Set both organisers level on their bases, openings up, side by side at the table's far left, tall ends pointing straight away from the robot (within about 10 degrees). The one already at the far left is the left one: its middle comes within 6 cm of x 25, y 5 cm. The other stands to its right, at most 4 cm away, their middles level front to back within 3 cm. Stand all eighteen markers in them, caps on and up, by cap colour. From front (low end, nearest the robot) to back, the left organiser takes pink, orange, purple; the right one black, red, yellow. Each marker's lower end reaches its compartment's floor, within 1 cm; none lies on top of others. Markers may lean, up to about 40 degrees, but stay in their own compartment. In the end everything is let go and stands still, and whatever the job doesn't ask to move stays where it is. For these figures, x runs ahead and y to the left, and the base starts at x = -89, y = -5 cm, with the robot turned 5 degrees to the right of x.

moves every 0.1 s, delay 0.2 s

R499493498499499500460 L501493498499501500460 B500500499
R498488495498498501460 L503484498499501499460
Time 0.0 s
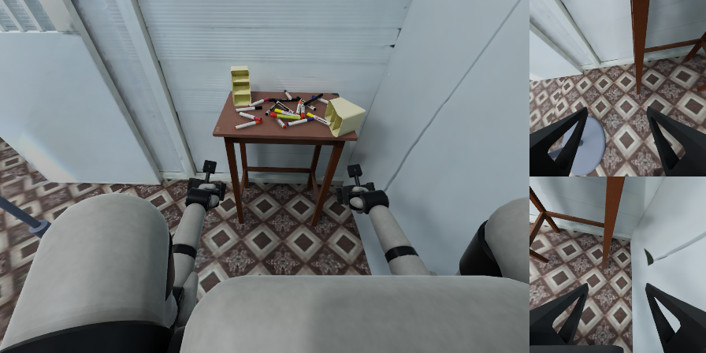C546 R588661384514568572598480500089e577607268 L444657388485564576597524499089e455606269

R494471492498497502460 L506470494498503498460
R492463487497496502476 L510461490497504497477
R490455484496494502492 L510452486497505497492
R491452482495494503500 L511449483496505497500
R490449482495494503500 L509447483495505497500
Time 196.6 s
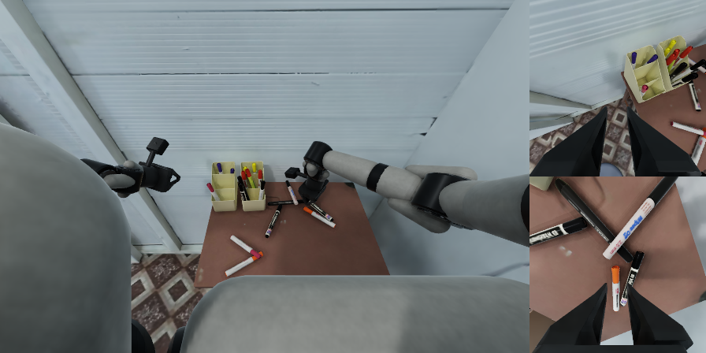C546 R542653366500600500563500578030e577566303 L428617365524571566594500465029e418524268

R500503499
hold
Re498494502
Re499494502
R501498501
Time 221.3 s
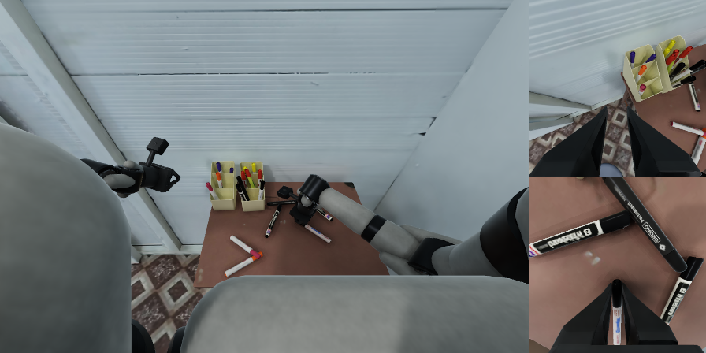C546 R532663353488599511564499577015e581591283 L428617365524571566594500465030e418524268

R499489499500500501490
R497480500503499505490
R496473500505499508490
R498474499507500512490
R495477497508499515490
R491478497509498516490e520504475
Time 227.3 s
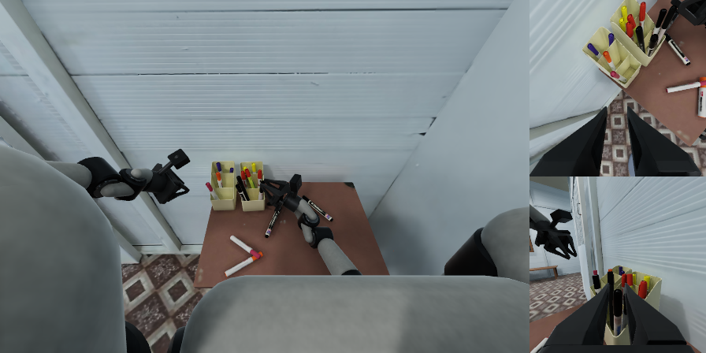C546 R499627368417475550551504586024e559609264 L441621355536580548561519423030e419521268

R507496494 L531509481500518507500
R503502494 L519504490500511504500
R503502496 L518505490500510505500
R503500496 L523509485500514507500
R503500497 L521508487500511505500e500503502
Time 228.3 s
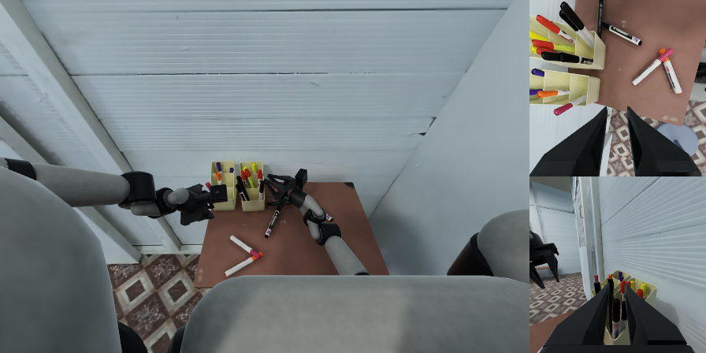C546 R503621367416475549550503587024e563609261 L464632337537589528515524404030e422521272

R500504498 L519508488500511505500
R500502500 L521508489500511504500
L520511488501515507500
L524516483500518508500
L527515484499518508500
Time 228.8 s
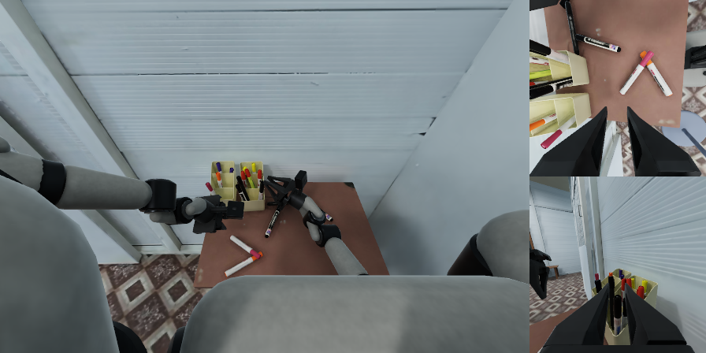C546 R503623366417476550550504586024e563609260 L473637332532592521490525404030e425524278

L522514487500518508500
L519514488499518508500
L510509493499511505500
L508508496500510505500
L503510497500511507500
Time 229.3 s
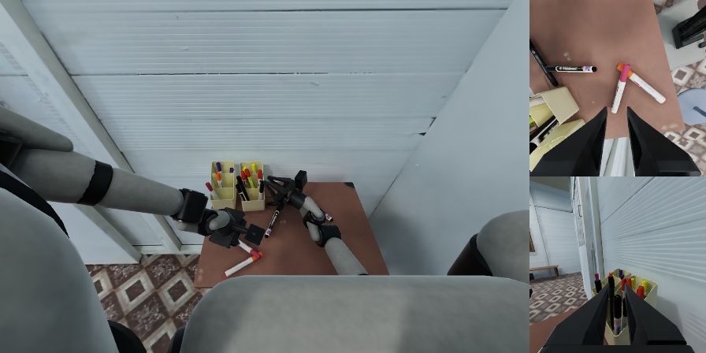C546 R503623367417476550550504586024e563609260 L485645324527596511461521410030e431527286

L505510496499511506500
L505507498500508503500e504507505
L501508499500506503500e501507503
L501508498499505503500
L500507499500505503500
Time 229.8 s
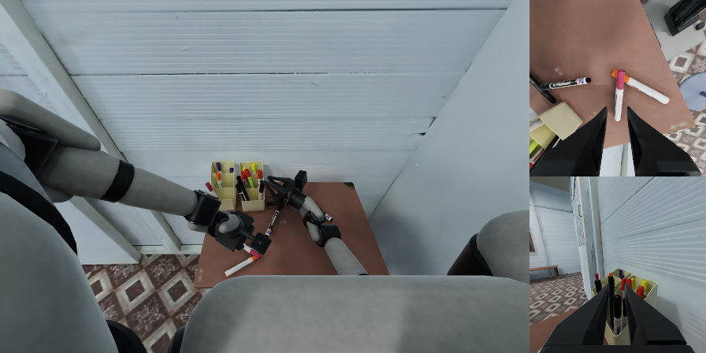C546 R503623367417476550550504586024e563609260 L487649323521597508446518418030e434529290

L502507500500504502500
L501508499499503502500
L499506499
L500502499
hold
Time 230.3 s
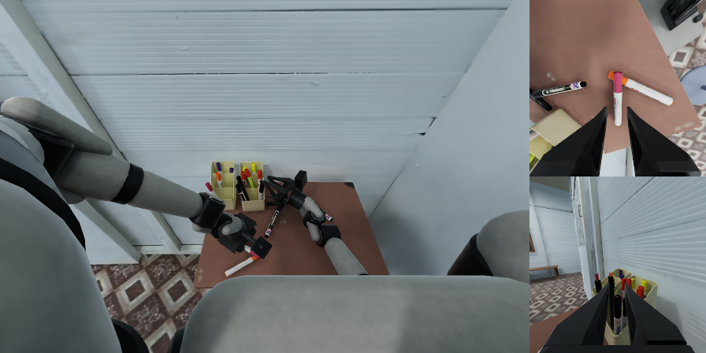C546 R503623367417476550550504586024e563609260 L487652324518598507442516420030e436533292

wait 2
L501510500
L503520501
L505524500501499500500
L508521501
L506513503
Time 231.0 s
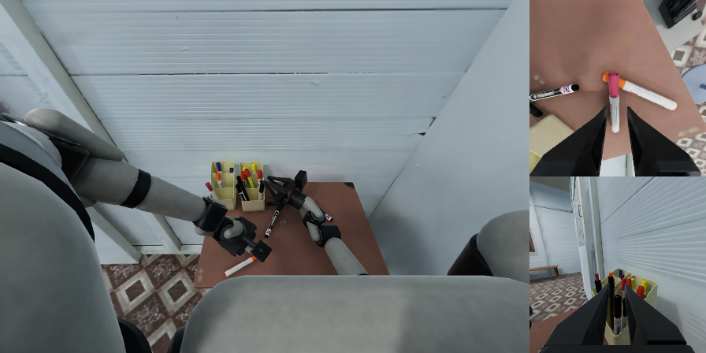C546 R503623367417476550550504586024e563609260 L487659323516599506441514420030e437536293

L504506504
L502501504501500500470
L501499505501500500470
L501498503501500500486
L501498503501500499486
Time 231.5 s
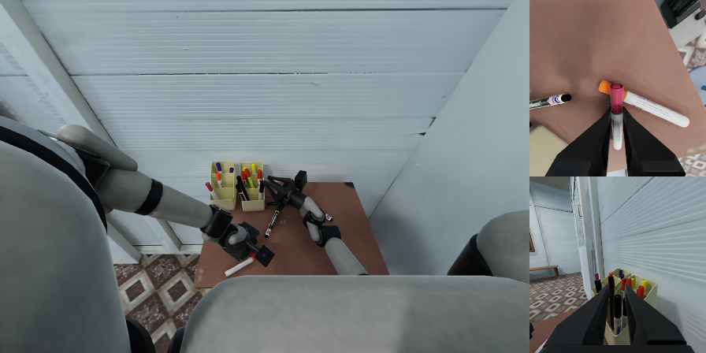C546 R503623367417476550550504586024e563609260 L489663323516599506441514420015e438541295

L501498503501500500486
L500493503501499499490
L500487502
L500480503501496496490
L500475504502494493490
L498475506502490489490
L496476508502487487490
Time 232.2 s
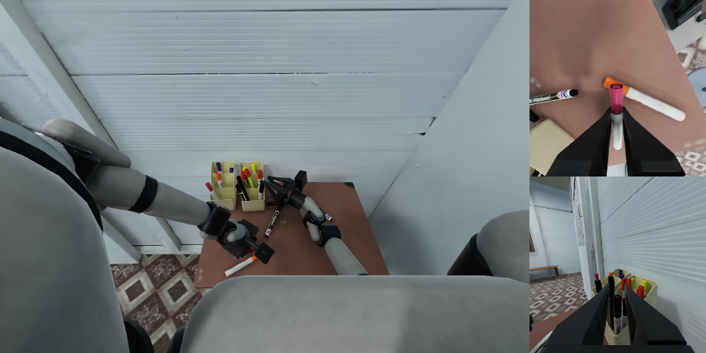C546 R503623367417476550550504586024e563609260 L489658323521598508445518419015e436538292

L495478511502486486490
L495479511502486486490
L494479514502486485490
L494480513501486485490
L491480517501486485490
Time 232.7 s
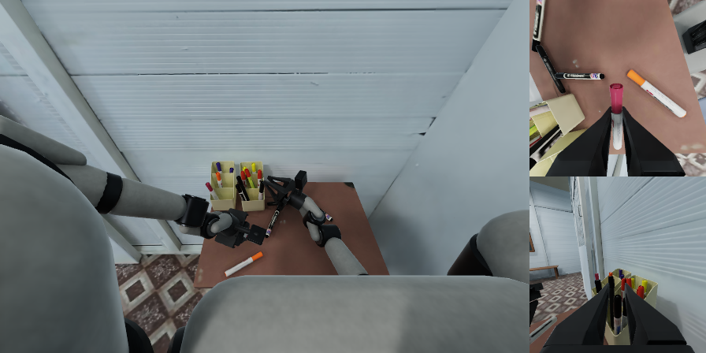C546 R503623366417476550550504586024e563609260 L487646330543588519473533409015e428534285

L491480519502486485490
L489481521502486486490
L487482521501486486490
L488482524502485486490
L488483524502485486490
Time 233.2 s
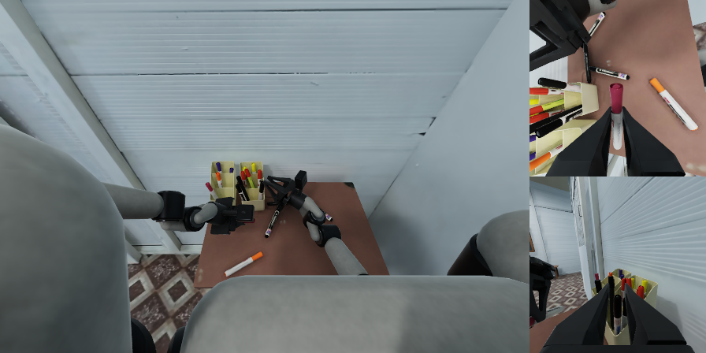C546 R503623366417476550550504586024e563609260 L484636339558576531501538407015e423534280

L489484524501486485490
L487484525501486485490e493510493
L487485525502486486490e494511494
L488489522501486486490
L488491522501486485490
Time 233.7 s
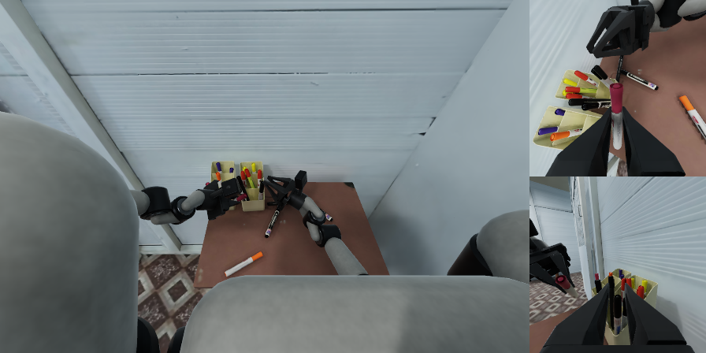C546 R503623366417476550550504586024e563609260 L479627354566556550535536413015e421538277

L488489525501486485490
L490490524501486486490
L493492522502486486490
L494495521502486485490
L494497519501487486490
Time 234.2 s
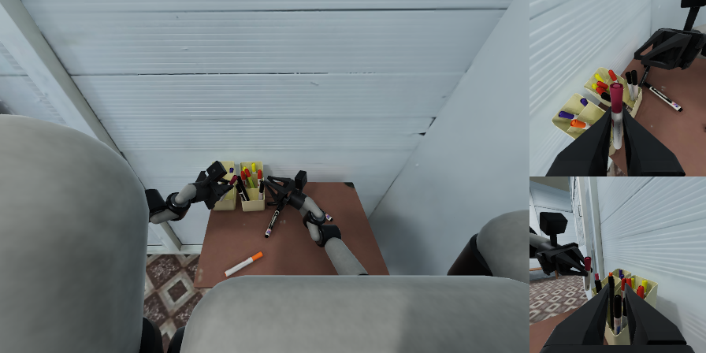C546 R503623366417476550550504586024e563609260 L473622366564538567562526426015e420544277

L496499511501492491490
L498499510501492492490
L496499512501491491490
L497498511501491491490
L497500506501494494490
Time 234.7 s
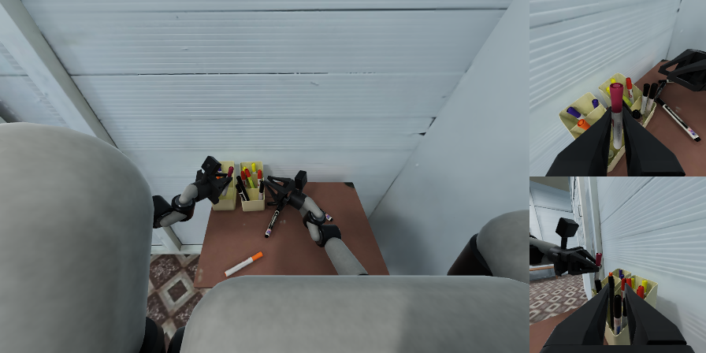C546 R503623366417476550550504586024e563609260 L471622373558527577576515437015e421551278

L498500506501495494490
L497500508501493493490
L498500508501492492490
L499501505500495494490
L498501504500496496490
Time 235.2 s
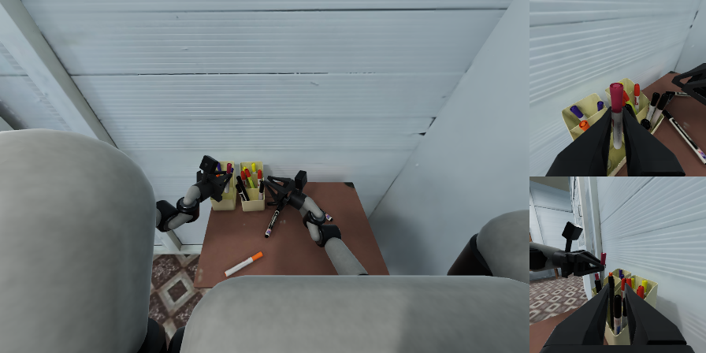C546 R503623366417476550550504586024e563609260 L471623375553520582583507445015e423556279

L497499505501495496490
L498498504501496496490
L499499502
L497498501
L498497501
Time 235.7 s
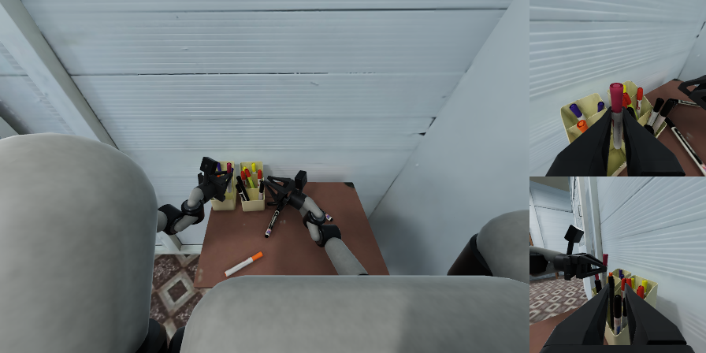C546 R503623366417476550550504586024e563609260 L471624376551517584585504448015e424559279

L498497501
L498497502
L499498501
L499498501
hold
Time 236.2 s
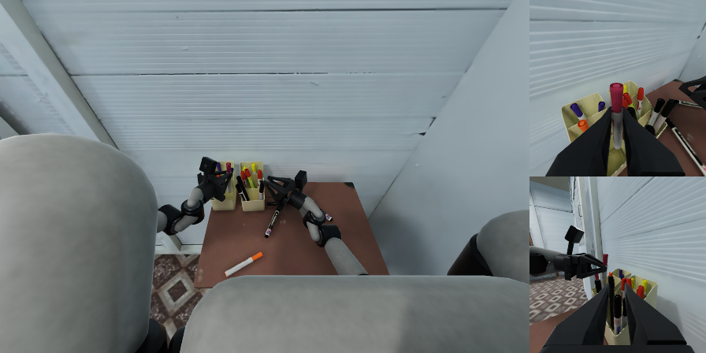C546 R503623366417476550550504586024e564609260 L470623377550517585586503448015e424559279

hold
R501499500499501499506 L498504500
R502498499497502497506 L497509499
R506495499495502493500 L498523498
R509495498493503490500 L500532497
R518496498492504488500 L504533496
R521496496490504486500 L507530496
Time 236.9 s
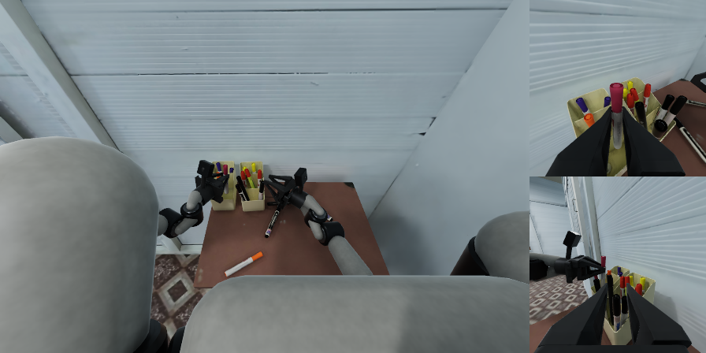C546 R505621367417487554554507584029e568609257 L466630378547516587587504452015e426564280

R529497495489505485500 L507519498
R533496495490505486500 L507512498
R537497496490505486500 L505505498500503500514
R536497495490505486500 L504501498500502501509
R523496497495503491500 L503499499500502501507
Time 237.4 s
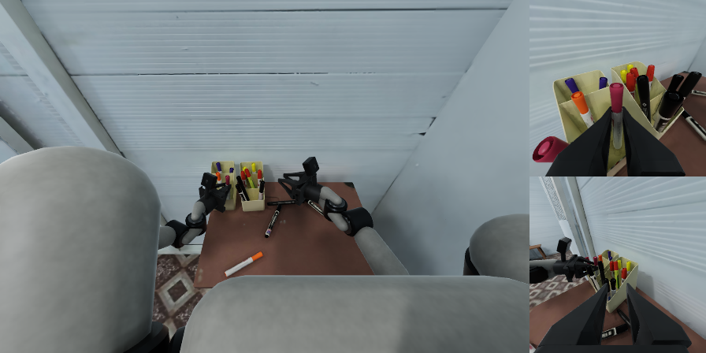C546 R519620366422518560563508578029e581606252 L467640377548517586587503451016e430571280

R523497497494503492500 L502495498
R530498495491504489500 L502492497
R525493499495503491500 L501493498
R521493499495502491500 L500486498497501503500
R527496496491504488500 L500479495495502505500
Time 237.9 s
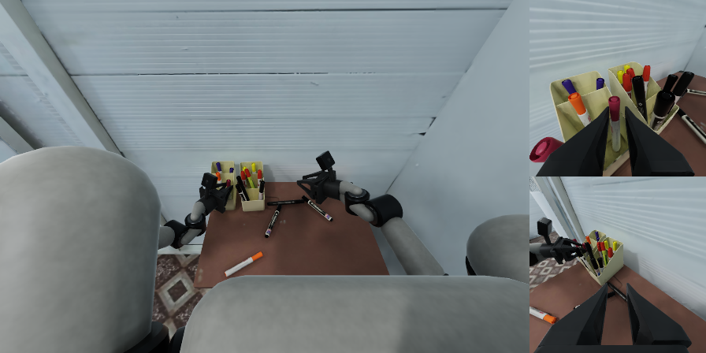C546 R534620365432539562569506572029e591602251 L468638376550516585586503449023e428568280

R531492499491505485500 L499470495493503508500
R526490500491505486500e521480519 L496469496490503511500
R517492500492504488500e517481520 L500472493488504512500
R513494500493503488500 L502475491487504513500e488457492
R506494500495502492500 L505482487486505513500e492463493
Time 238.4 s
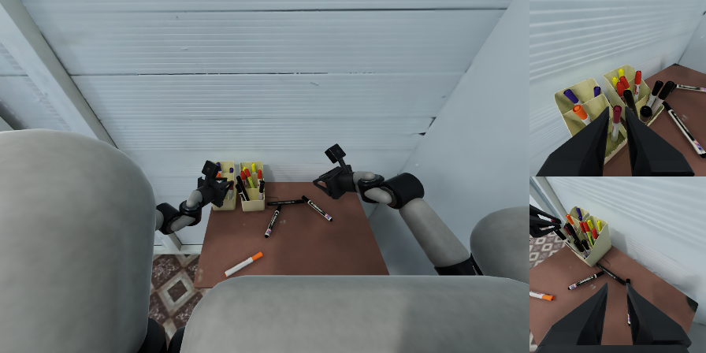C546 R546620363448564557576503565029e598596256 L470627373550537578583506444023e422552279

R502493501498501495500 L507485485487505513500
R500494501 L510490483487505513500
R499495500 L513491481487505513500
R499496500 L514495480486505512500
R499496500e506493503 L516498479486505512500
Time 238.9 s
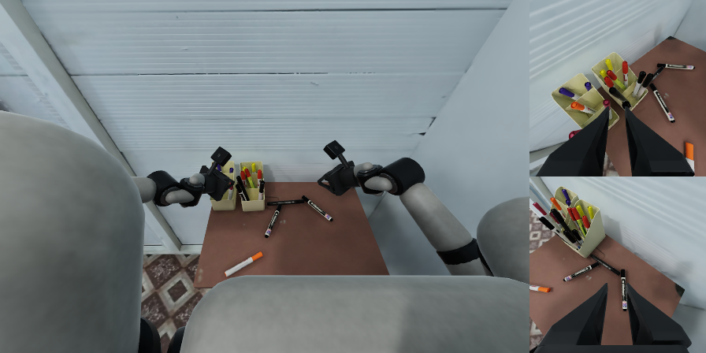C546 R548619363455571554578501563029e600593261 L474623364544567561576509436023e420537278

R499496500e506492503 L519502477486505512500
R501496501 L522505476486506512500
R501497502 L521508476486506512500
L521509475487506512500
L521512475486506512500
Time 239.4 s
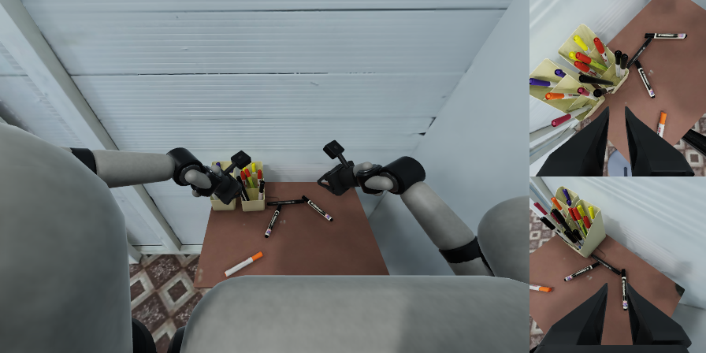C546 R547619363455571554578501563029e601591262 L481625353530588538569507428023e425532283

L521514475486506513500
Re506492502 L520515477486506513500e522515524
Re506492502 L518517476486505513500e525517523
L518519477486505512500
L517520476485506512500
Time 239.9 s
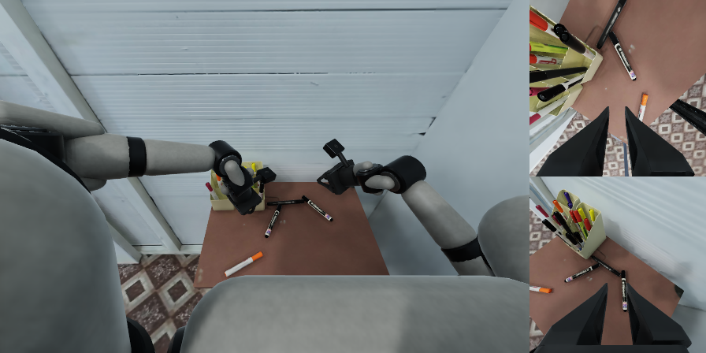C546 R547618363455570555577500563029e602590262 L491632341511599513562503421023e436537294

L515521477485506512500
L514521478485505512500
L513521479485505512500
Re506492502 L511520481486506512500e549507516
Re506491503 L508512488491504507500e536495511
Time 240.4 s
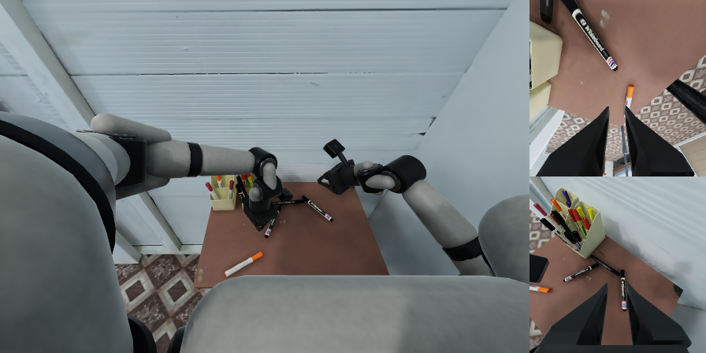C546 R547618363455571555578500563029e603590262 L497643332489599487556495417023e452545304

R502498501 L507508493492504506500
R501498501 L504507497491503508500
L502510494492504508500
L503511490493503505500e529500502
L500508493494502504500e526497501
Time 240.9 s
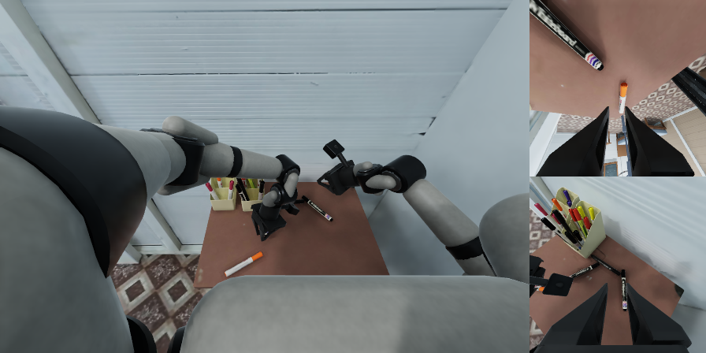C546 R547618363455571555578500563029e605588263 L499651326473592471551488415023e470548308

Re506491503 L500505498496502503500
Re506491503 L500503501498502503500
L499503498498501503500
L497504497498501503500e514498499
L497506495497501502500e514498499
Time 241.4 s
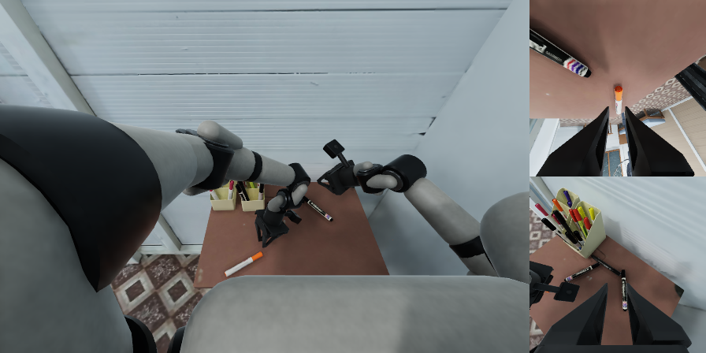C546 R547618363455571555577501563029e606586263 L499654325469589467550486415023e478549308

L500503497
L502499501
Re504493502
Re504494502
L498499500
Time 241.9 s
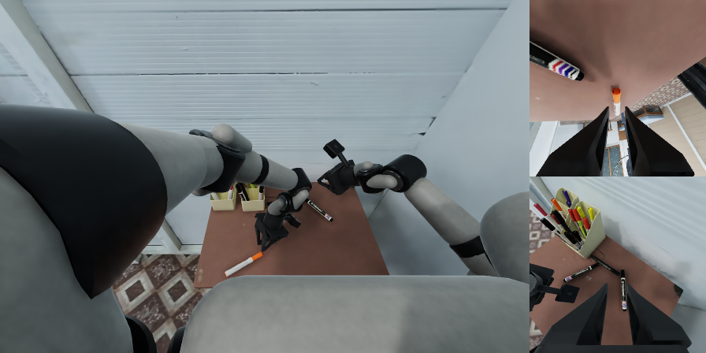C546 R547618363455571555578501563029e606586263 L499656323467588464550484415023e482550308

hold
hold
hold
hold
hold
hold
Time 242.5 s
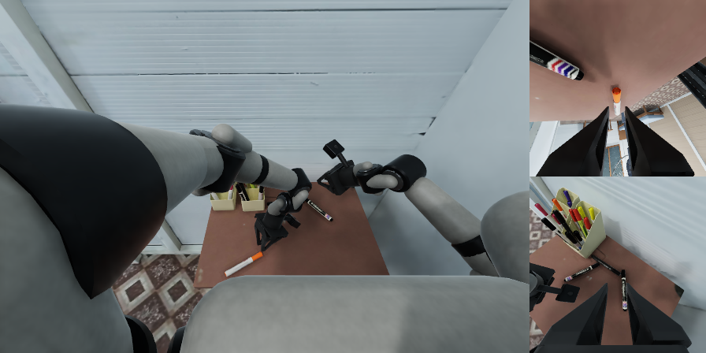C546 R547618363455571555578500563029e606585264 L498656323467587464550484415023e481551308

hold
L499508497502500502508
L498517494504500503508
L498521489504499503505
L499519487503499502500
L498512493
L498507495
L499503499500499500470e504497500
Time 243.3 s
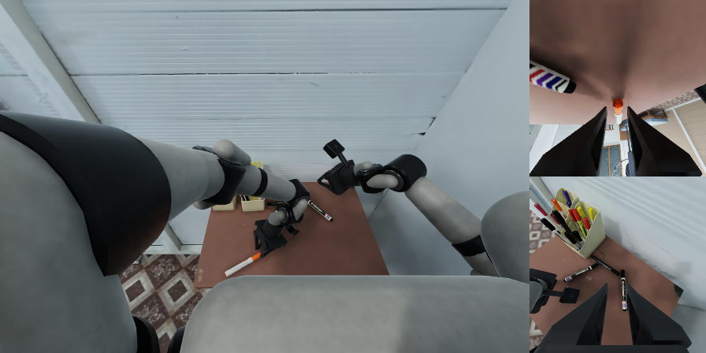C546 R547618363455571555578500563029e607585264 L497664320463588470550492414030e481556306

L499501500500499500470e504496500
L501499500500500500485
L504499499500500499487
L503498499500500499487
L503498499500499499487
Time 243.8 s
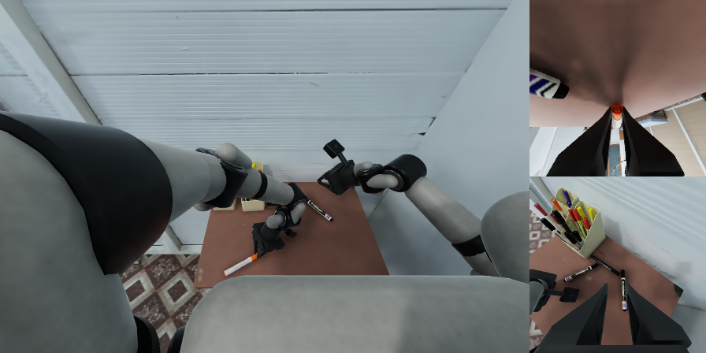C546 R547618363455571555578500563029e607585264 L495665321462588471550493414015e482557306

L501493500
L501487500501499499490
L498478504505499497490
L495473507507497495490
L491469514511495492490e469460502
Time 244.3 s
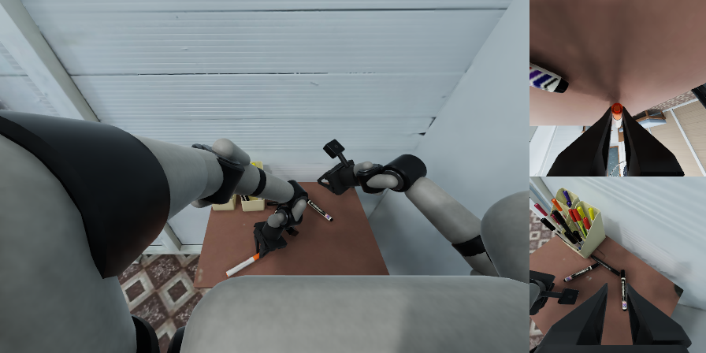C546 R547618363455571555578500563029e607585264 L497659320467590472552492415014e476550307

L488468520514494490490e467453499
L484464527515494490490
L482463531514493490490
L480462535514493490490
L481461539515493488490
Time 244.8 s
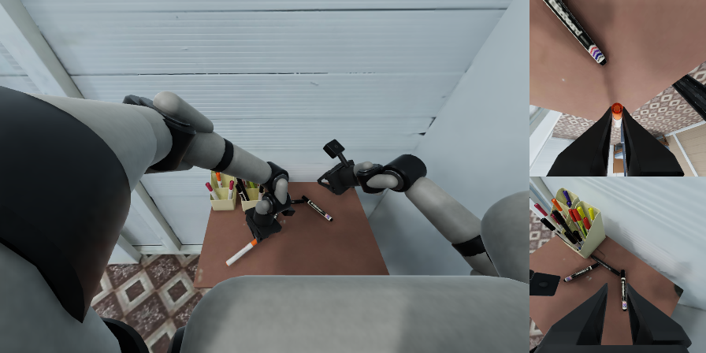C546 R547618363455571555578500563029e607585264 L494645329486598489558499419014e462534305

L481460541514494488490e474463481
L479461541513494489490e477467481
L479461543514494490490
L479464542513494489490
L480465543513494488490
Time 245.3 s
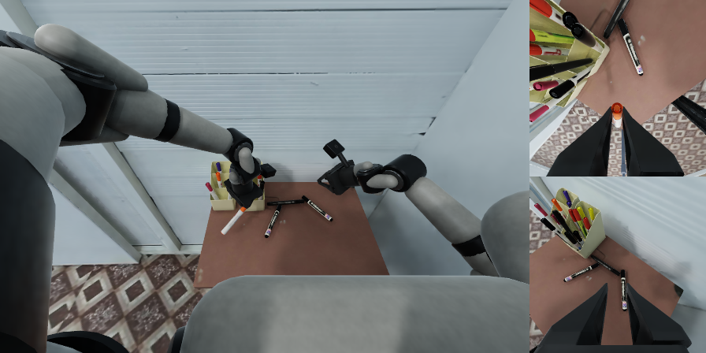C546 R547618363455571555578500563029e607585264 L485626350506599514568506427014e449519298

L480465544514493488490
L479469543514493489490
L478472541514493489490
L481478535513494489490e482506491
L485486526510495491490e484509493
